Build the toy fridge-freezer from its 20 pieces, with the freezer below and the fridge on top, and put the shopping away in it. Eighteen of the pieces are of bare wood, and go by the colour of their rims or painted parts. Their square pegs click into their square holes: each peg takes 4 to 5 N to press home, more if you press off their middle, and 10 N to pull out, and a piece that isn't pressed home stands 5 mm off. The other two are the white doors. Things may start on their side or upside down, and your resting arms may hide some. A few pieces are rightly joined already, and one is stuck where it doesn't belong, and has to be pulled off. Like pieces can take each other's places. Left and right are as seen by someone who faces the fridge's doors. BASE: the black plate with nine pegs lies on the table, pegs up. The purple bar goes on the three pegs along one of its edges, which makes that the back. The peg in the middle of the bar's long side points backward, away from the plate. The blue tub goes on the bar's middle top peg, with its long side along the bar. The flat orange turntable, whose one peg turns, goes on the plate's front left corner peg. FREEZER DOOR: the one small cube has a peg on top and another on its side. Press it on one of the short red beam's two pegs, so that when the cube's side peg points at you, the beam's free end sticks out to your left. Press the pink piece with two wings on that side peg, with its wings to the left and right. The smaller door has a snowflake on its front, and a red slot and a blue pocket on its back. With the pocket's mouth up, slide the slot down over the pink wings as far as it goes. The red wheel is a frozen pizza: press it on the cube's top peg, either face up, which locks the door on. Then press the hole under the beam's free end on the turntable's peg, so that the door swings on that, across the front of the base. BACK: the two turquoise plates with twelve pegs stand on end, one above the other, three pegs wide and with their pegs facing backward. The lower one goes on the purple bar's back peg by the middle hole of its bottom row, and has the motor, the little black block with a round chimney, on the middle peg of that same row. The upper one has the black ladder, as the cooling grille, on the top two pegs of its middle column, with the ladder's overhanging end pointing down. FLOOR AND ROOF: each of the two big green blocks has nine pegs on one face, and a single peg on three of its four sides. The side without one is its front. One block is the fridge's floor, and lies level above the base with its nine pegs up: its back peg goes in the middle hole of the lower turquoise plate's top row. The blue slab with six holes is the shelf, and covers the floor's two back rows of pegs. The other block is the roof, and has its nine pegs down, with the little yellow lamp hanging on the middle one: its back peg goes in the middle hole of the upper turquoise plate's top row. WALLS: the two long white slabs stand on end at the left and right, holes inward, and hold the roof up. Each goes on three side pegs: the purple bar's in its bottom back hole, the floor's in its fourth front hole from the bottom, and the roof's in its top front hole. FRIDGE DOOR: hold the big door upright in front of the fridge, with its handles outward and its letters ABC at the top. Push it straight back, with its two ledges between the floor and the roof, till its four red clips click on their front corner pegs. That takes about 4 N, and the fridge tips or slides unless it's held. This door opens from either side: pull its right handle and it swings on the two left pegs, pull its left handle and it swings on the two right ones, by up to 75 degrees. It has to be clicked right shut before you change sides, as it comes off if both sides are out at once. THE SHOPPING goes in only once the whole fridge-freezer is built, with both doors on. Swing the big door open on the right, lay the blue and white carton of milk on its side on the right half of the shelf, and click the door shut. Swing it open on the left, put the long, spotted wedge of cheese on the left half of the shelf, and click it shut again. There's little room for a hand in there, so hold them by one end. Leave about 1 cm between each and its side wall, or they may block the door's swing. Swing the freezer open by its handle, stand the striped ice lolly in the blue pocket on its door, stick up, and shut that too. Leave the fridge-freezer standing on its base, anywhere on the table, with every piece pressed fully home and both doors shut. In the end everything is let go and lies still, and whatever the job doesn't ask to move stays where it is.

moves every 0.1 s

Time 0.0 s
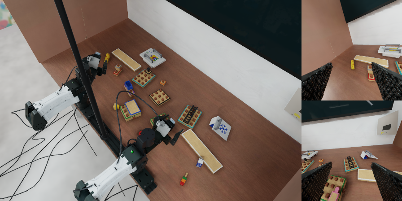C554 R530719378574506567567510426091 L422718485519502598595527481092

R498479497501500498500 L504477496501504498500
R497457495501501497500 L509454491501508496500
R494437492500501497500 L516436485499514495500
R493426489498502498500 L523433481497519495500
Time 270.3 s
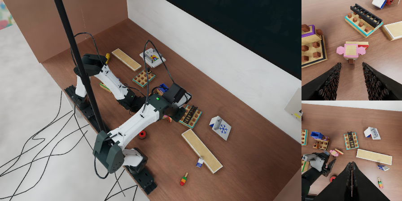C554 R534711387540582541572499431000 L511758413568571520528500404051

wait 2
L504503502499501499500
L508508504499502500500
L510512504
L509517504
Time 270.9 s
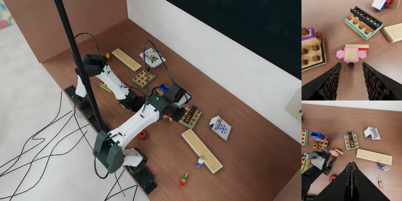C554 R534711387540582541572499431000 L514759414569570520528500404051

L506515502
L505513501
L506511501
L506512501
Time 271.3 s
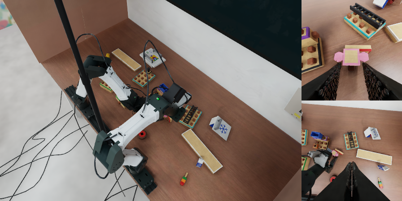C554 R534711387540582541572499431000 L515761414569570520527500404051

L505512501
L505512501
L505511502
L504510502
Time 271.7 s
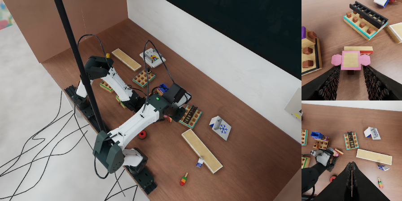C554 R534711387540582541572499431000 L517763415569570520527501404051

L502509501
L501508500
L501507500
L500508500
L501508500
L501507500
L500508500
L500507500
L500507500
L500507500
L500507500
L500507500
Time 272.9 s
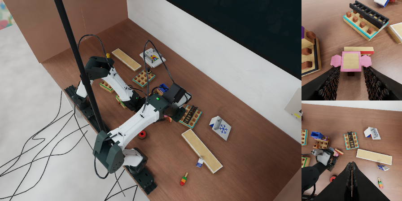C554 R534711387540582541572499431000 L517763415569570519527500404051

L500507500
L500505500
L500503500
hold
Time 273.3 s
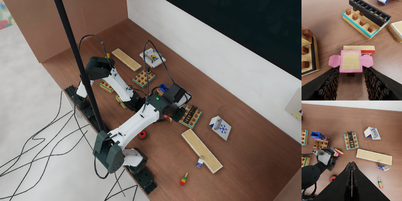C554 R534711387540582541572499431000 L517765415568571518526499403051

L500501500500500500460
L500501501500500500460
L500501500500500500470
L500501501500500500471
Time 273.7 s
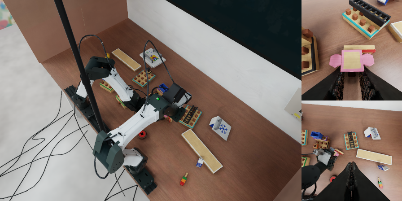C554 R534711387540582541572499431000 L517765415568571518526499403031

L500501501500500500471
hold
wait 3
R499500501 L500489499500499499490
R497500502500499500500 L500476497
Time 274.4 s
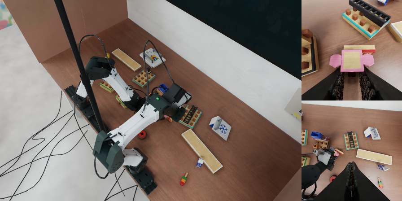C554 R534711387540582541572499431000 L517765415568571518526500403031

R498500502 L499467500497497499490
R498500502 L499459503493494498490
R498500501 L502456505487490497490
R498500501 L503458506482486497490
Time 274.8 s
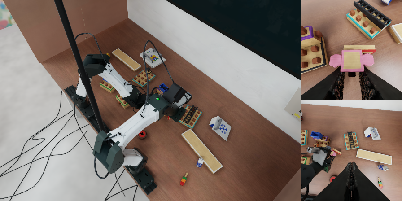C554 R534711387541582541572499431000 L515759417562576518531498405031

R498500501 L501463506480483498490
R498500501 L498468505478482499490
R498500501 L498469504477482500490
L498469504477482499490
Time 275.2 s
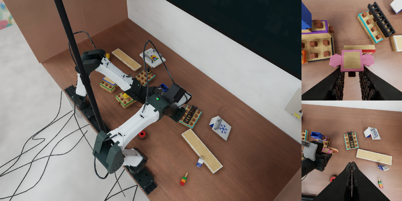C554 R534711387541582541572499431000 L512754420554583514547484413031

L499469504477482499490
L498470504477482499490
R495511510504497507500 L498470504477482500490
R492522520507494513500 L497471503478482500490
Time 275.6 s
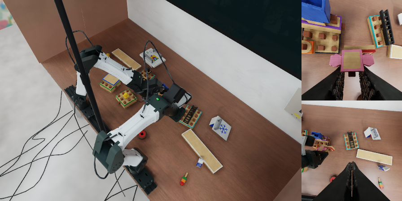C554 R534712388539581543573501431000 L510750424547588507563472428031

R486529528511491518500 L497471502478482500490
R482532532512490521500 L496471502478482500490
R479530533514489522500 L496472503478482500490
R478528534515489523500 L496472503478482500490
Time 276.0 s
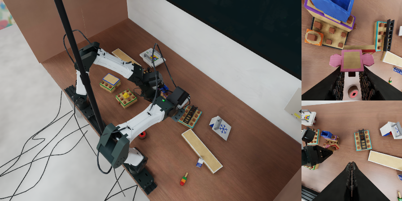C554 R530722398522581554577520439000 L508747427541591498577464447031

R477528533515489523500 L496473503478482501490
R476527532515488524500 L496473502478482501490
R475527532515488524500 L496474502478482501490
R474526532516487524500 L495475502478483502490
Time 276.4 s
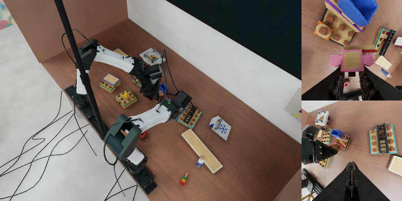C554 R526732408501574567576543452000 L506744430537592487587461470031

R473526530515488524500 L494477502478483503490
R472525529515488525500 L495478502479483503490
R472525528515487525500 L494480501479483504490
R471525528514487526500 L494483501478483504490
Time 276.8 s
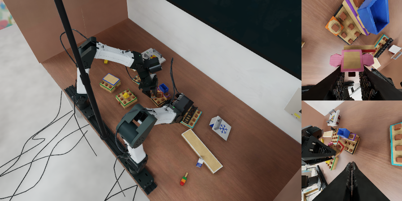C554 R522741418482561577570563467000 L504741434534591476593463493031

R469525527514486526500 L494484501478482504490
R469524526514486526500 L493485501478482505490
R471521524513487525500 L493485501478483506490
R473519522511487525500 L494485501478483505490
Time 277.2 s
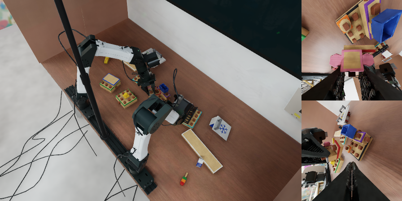C554 R517750428464543582561578486000 L502739437535587465594469516031

R477511512507490520500 L497488498483488503490
R483504504503493515500 L494491497483488505490
R490496502502495509500 L491493497481487507490
R492497501501496506500 L489495501478484508490
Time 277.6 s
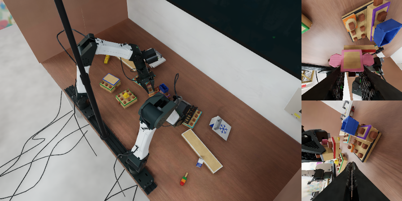C554 R513753430456536582551585490000 L500736440537582457591476533031

R494498501501496504500 L488498501477483509490
R494499501501496504500 L487501500476483510490
R495498501502496503500 L486504497476484511490
R495498502502497503500 L488505494480488509490
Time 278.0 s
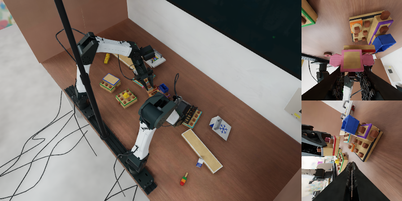C554 R513752430455536582551586490000 L499736444541577450586486549031

R495498501502497503500 L490506493485492507490
R495498501502497503500 L493507493489495505490
R494498500502497503500 L494509495491496504490
R494498500502496502500 L495510496492497503490
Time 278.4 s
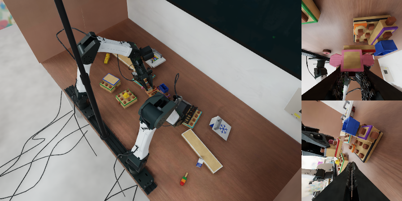C554 R513752431455535582550586491000 L498738445542573446583493555031

R493498499501496502500 L495510497493497503490
R493498499501496502500 L495508496493497503490
R494498499502496502500 L494506494494498504490
R495497500502496501500 L494504493494498504490
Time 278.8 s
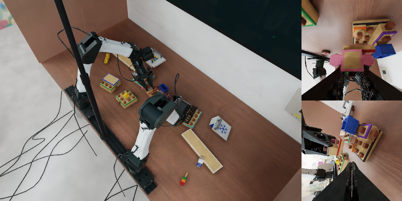C554 R513752430455536582549586490000 L498739446543572446582494556031

R494497500502496502500 L494503492494499503490
R495497500502496501500 L494502492494499503490
R495496500503497501500 L494502492495499503490
R495496501503497501500 L494503493495499503490
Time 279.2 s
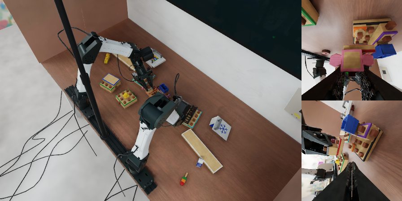C554 R513752430455536582549586490000 L499739445543572445582494556031

R495497500503497501500 L494503493495499503490
R494497499502496502500 L494503493495499503490
R494498499502496502500 L494503493495499503490
R494497500502496502500 L494503493495499503490
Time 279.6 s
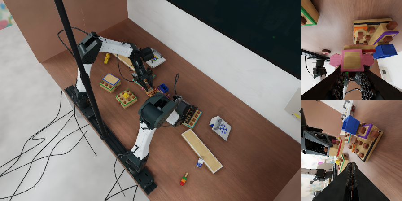C554 R513752430455535582550586490000 L498740445542572445582495556031

R495497500502497502500 L494502494496499503490
R495497500502497502500 L496501496497499502490
R495498500502497502500 L498500497
R495498500502497502500 L498500498
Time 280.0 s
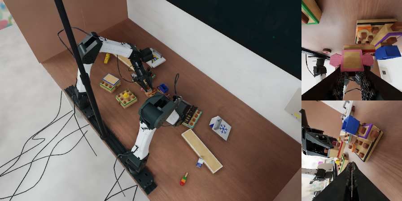C554 R513752430455535582550586490000 L498740444542571443582497557031

R495498500502497502500 L498500498
R494498499501497502500 L498500498
R494498499501496502500 L498500498
R494498499502496502500 L498500499
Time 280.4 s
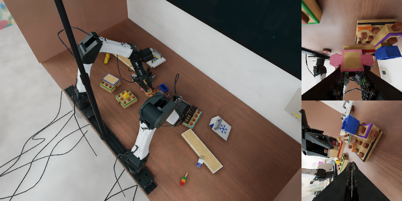C554 R513752430455535582549586490000 L497740444542571443582498557031

R495497500502497501500 L498500499
R495496501503497501500 L499499499
R495497500503497501500 L499499499
R495497500502497501500
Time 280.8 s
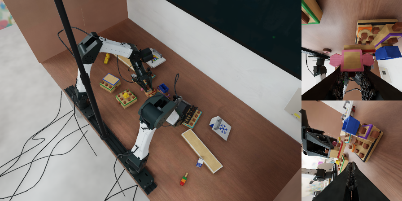C554 R513752430455535582550586491000 L497740444542571443582498557031

R494498499501496502500
R495498500501496502500
R495497500502497501500
R496496501503497500500
